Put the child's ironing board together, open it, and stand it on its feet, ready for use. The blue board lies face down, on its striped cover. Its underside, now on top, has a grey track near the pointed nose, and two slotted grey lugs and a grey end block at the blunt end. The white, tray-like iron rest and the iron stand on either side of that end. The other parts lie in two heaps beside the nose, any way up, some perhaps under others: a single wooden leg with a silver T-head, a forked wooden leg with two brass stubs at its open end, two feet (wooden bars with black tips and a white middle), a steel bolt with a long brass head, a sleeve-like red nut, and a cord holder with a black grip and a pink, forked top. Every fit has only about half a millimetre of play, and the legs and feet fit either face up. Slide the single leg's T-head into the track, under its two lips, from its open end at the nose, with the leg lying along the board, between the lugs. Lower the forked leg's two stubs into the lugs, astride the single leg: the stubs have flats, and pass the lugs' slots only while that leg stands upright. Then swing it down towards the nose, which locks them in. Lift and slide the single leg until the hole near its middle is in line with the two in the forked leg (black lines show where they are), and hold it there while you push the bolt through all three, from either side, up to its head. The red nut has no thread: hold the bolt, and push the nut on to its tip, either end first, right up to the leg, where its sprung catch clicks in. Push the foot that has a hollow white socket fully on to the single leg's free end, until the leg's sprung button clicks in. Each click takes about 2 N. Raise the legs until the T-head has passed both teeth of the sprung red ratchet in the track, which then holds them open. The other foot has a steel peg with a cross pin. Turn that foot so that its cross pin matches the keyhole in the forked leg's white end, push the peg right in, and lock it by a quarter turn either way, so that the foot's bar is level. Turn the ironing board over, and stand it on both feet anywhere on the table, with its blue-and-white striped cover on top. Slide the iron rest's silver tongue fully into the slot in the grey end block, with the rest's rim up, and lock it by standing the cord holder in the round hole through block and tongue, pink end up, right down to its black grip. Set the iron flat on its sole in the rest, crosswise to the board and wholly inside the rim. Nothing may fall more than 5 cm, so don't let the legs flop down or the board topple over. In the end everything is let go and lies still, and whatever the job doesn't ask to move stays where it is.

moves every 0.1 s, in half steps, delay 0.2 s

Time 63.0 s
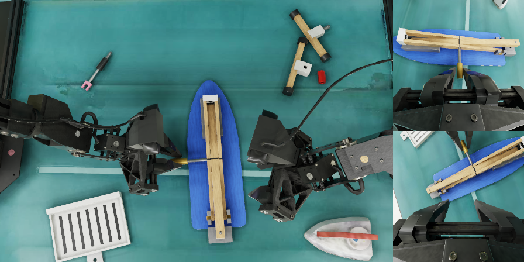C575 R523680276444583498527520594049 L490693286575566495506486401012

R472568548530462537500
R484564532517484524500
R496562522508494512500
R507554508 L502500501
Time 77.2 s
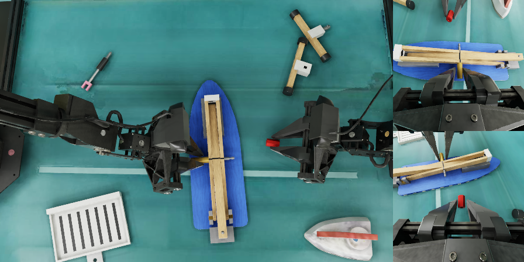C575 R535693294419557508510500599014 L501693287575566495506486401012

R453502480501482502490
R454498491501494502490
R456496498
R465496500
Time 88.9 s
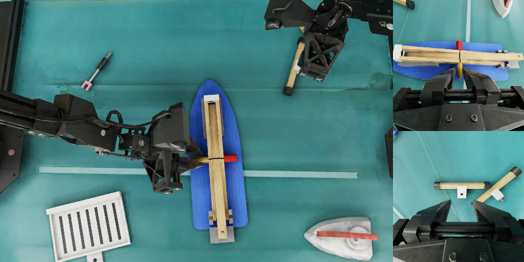C575 R556687338495600501531501595042 L501694287575566495506486401012

R509554495
R510546493
R510540491
R510528491
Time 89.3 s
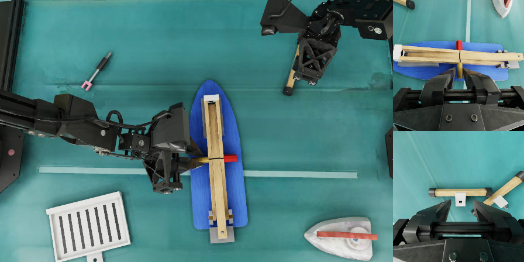C575 R556694339494600502531500595042 L501694287575566495506486401012

R510522491
R510514491
R508508491
R510508491
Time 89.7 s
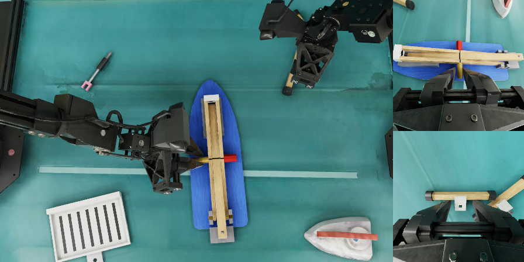C575 R556698339494600502531500595042 L501694287575566495506486401012

R510508491
R510506491
R506504492
R503502497
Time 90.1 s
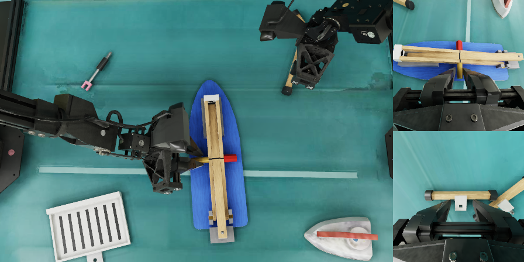C575 R556699339495600501531500595042 L501694287575566495506486401012

hold
hold
hold
hold
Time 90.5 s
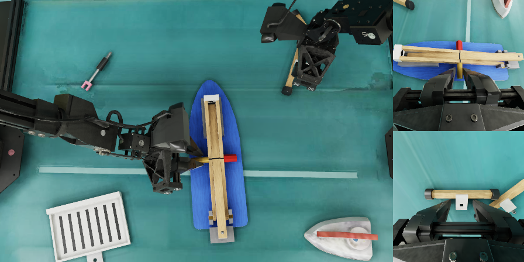C575 R557699338495600501531501595042 L501694287575566495506486401012

hold
R500500500500500500460
R500500500500500500460
R500500500500500500472
R500500500500500500478
R500500500500500500478
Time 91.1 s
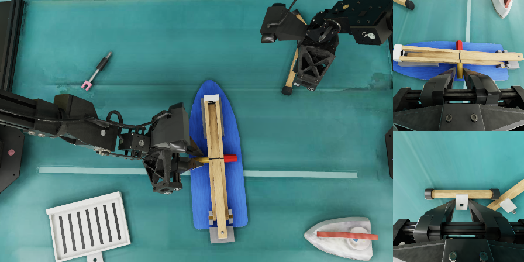C575 R557699338495600501531501595022 L501694287575566495506486401012

R500500500500500500478
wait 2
R500490500
R500478500
R498452501
R496430501
R489412484503488503490
R483406470503478503490
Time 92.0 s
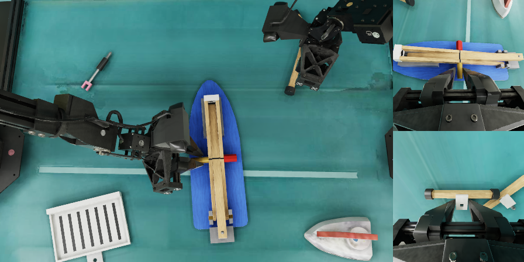C575 R558695337496600500531502595022 L501694287575566495506486401012

R475406434503460503490
R469406409501448504490
R467408393501440504490
R469408388499438504490
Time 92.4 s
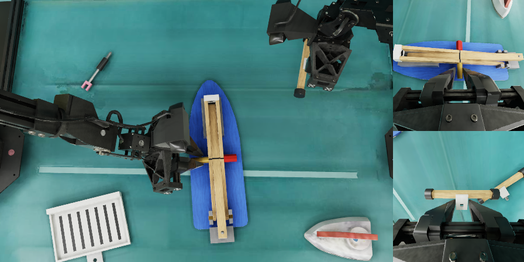C575 R557681329497600499516501599022 L501694287575566495506486401012

R471408388499438504490
R471408386499438504490
R471408386499438504490
R470410384499436504490
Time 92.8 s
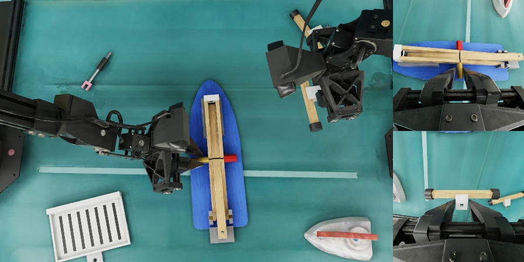C575 R553667310497600497478502597022 L501694287575566495506486401012

R464432385499438504490
R459454389499440504490
R448500394499444502490
R435534398499446502490
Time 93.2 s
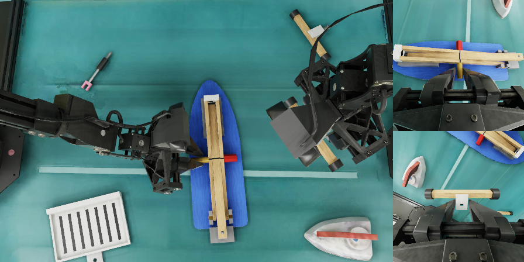C575 R549655290497600496442502582022 L501694287575566495506486401012

R425558399497448503490
R422566398497450503490
R422570398497450503490
R422570398497450503490
